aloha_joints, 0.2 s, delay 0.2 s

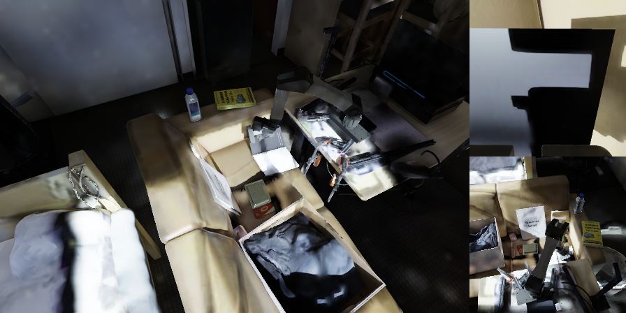R joints -39 157 70 12 31 -29, 207 -307 -226, -15 -54 -83, -20 -80 56, 0. Camera 853 442 877, -29 -51 -81, -87 49 0
[-0.688, 2.732, 1.216, 0.213, 0.533, -0.511, 0.00]

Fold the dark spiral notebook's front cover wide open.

[-0.731, 2.797, 1.299, 0.186, 0.448, -0.570, 0.00]
